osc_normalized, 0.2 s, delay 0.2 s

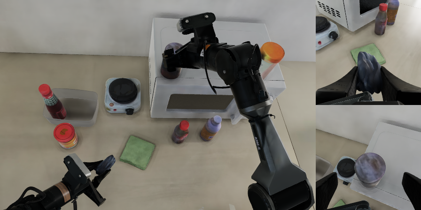R 426 -143 393, 68 25 -69, 34 -94 -1, 98. L 189 77 140, 56 -66 -50, -76 -65 0, 28. Camera 0 -4 881, 48 -11 -87, -5 -99 10

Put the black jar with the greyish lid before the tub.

[0.045, 0.019, -0.052, -0.012, 0.020, 0.000, -0.99, 0.000, 0.000, 0.000, 0.000, 0.000, 0.000, 1.00]
